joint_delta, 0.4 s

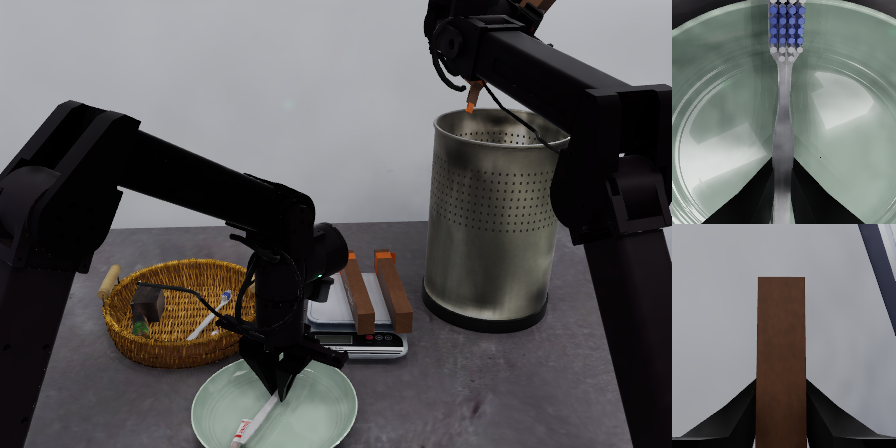R joints 18 124 133 2 68 17, 562 -298 454, 63 -78 5, -68 -58 -45, 24. L joints -43 117 86 -59 -2 -14, 278 55 32, -2 4 -100, -49 -87 -2, 9. Camera -327 3 545, 91 -3 -42, -3 -100 0

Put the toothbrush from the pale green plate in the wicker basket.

R490507494533494476494 L499488520471501500491
